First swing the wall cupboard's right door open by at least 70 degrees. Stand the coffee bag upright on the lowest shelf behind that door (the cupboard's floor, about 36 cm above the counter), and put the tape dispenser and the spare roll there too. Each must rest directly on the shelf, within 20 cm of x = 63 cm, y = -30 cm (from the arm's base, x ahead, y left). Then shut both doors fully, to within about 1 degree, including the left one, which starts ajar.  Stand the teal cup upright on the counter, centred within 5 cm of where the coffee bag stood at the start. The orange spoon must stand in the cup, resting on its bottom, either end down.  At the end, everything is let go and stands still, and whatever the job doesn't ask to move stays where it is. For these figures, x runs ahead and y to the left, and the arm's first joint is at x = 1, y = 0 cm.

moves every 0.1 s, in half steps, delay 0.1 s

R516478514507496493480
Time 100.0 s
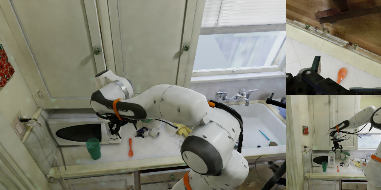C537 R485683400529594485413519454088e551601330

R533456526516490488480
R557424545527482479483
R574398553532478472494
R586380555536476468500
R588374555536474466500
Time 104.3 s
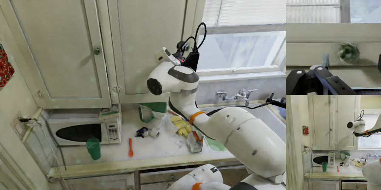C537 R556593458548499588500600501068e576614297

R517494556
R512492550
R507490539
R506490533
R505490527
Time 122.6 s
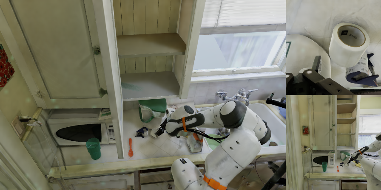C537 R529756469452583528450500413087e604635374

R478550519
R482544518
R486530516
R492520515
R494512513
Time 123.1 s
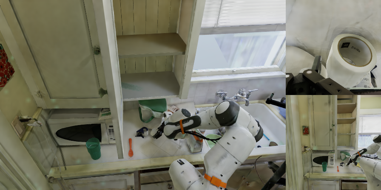C537 R525765471451583525453499412087e604641381

R498508514
R499504512
R499500510
R499498510502500500460
R499498508502500500460
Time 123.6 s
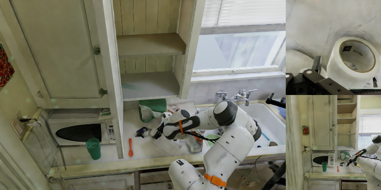C537 R525767471450583525453499412084e603643383

R501498508502500500460
R499498508502500500460
R500498504500500500460
R500500502500500500460
R500500502500500500460
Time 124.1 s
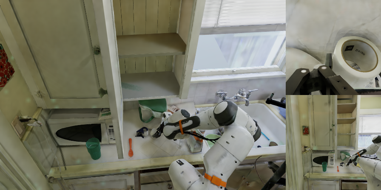C537 R525767472450583526453500412061e603643383

R500500500500500500460
R501478494
R502458486
R503434478
R506418466
R513436461495500495490
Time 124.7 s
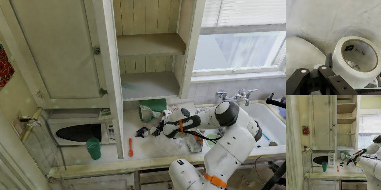C537 R523760474448581529453501412061e604642381

R515462459493502493490
R512486463491502493490
R508496467491502495490
R506498470491502495490
R505496474490502497490
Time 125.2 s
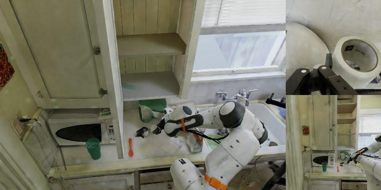C537 R524756471449581529453502412061e605638376

R507496479492502497490
R506496485494502497490
R505498491
R502500496
hold
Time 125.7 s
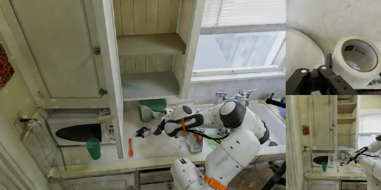C537 R525755468451583526453500412061e604636375

hold
R498500504
R498500504
R498500504
R498500504
R498500504
R498500504
R498500504
R498478502500504502490
R498456500500508504490
R499420492495522505490
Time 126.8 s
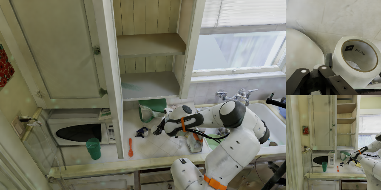C537 R525753469450583527451499413061e604633372

R502396480493532507490
R508376469489540505490
R511370461488542501490
R513368459486536498490
R513372459487532494490
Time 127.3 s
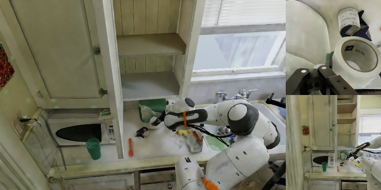C537 R523727468450579535434491425061e603625358

R510374463487530494490
R510374469487530494490
R508374471488532497490
R507372473490534497490
R506368481490538499490
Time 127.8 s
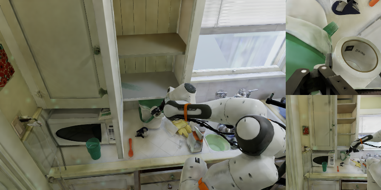C537 R523699463458582539421488440061e597615338

R506362485492540499490
R501366508494544497490
R497374528497548494490
R493408556501548490490
R491440577502546484490
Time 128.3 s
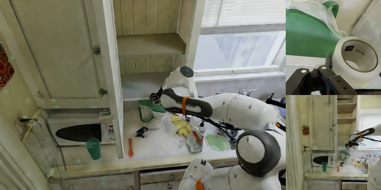C537 R522674463468583546409487460061e591611327

R494472584502540482490
R497490596503538478490
R497494606505538476490
R504498587504530480490
R506508583504522482490
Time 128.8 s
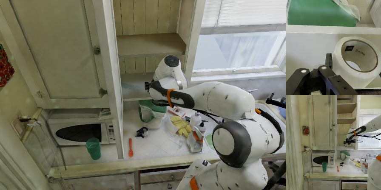C537 R517666477485583553402494483061e574605333

R509516578504518484490
R511524574503514488490
R510530572505510491490
R508532569505506495490
R504532565504504498490
